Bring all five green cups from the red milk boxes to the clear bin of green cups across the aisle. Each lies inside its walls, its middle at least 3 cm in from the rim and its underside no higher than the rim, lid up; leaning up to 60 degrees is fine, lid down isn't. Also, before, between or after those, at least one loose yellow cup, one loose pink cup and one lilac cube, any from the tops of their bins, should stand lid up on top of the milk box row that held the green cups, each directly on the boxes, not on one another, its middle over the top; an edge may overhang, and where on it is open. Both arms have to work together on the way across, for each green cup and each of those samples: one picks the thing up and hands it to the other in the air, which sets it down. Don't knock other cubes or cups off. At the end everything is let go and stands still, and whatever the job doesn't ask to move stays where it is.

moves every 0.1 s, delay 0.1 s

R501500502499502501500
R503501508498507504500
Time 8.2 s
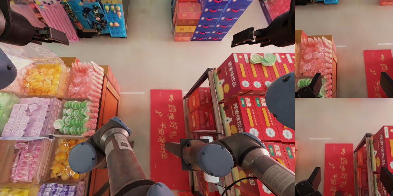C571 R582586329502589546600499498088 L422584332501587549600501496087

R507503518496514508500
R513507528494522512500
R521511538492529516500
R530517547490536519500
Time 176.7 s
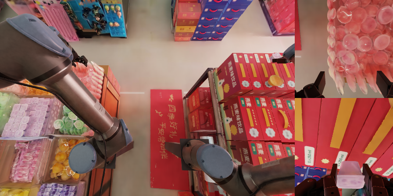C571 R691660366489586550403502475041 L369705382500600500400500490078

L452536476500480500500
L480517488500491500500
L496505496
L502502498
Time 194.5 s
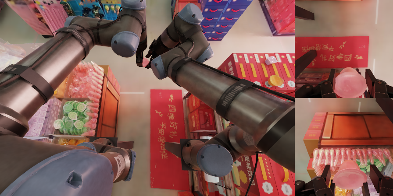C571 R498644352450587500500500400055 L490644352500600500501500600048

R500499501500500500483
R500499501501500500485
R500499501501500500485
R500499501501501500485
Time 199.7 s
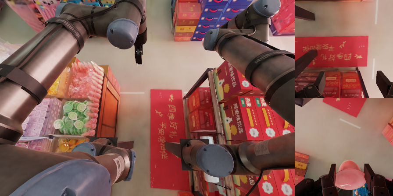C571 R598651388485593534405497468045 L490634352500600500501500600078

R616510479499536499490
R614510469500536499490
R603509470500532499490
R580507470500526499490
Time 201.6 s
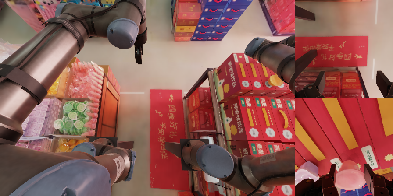C571 R667662370515593532410500543045 L490634352500600500501500600078

R500507499
R500506499
R500504499
R500502499
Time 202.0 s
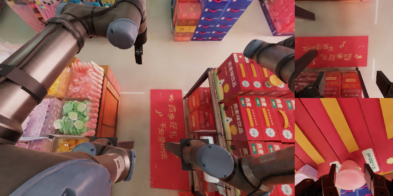C571 R667664370515593532410500543045 L490634352500600500501500600078

R500501499501500500524
R500501499501500500524
R500501499501500500524
R500500499500500500516
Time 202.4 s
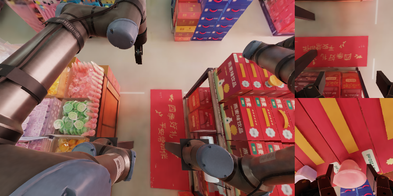C571 R667664370515593533410500543064 L490634352500600500501500600078

hold
hold
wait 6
R501494500
R501488500
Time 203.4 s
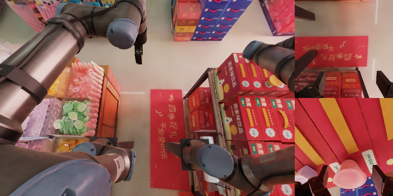C571 R667664370515593533410500543068 L490634352500600500501500600078

R501483500
R500482501
R500482501
R500482501
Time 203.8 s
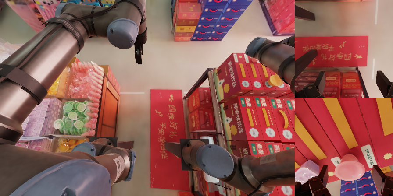C571 R667659369515593533410500543068 L490634352500600500501500600078

R500482501
R500485501
R500491502
R500497501
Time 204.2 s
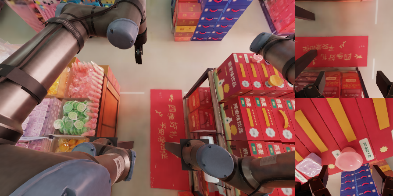C571 R667654369515593533410500543068 L490634352500600500501500600078

hold
hold
hold
hold
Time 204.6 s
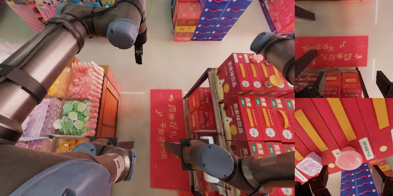C571 R667653369515593533410500543068 L490634352500600500501500600078

hold
hold
hold
hold
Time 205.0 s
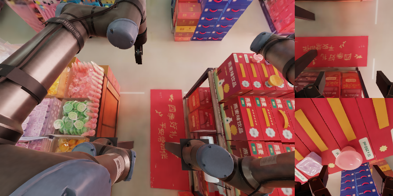C571 R667653369515593533410500543068 L490634352500600500501500600078

hold
hold
hold
hold
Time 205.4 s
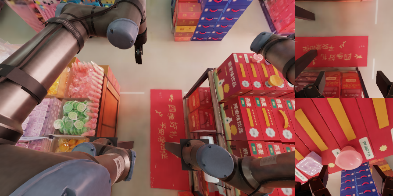C571 R667653370515593533410500543068 L490634352500600500501500600078

done
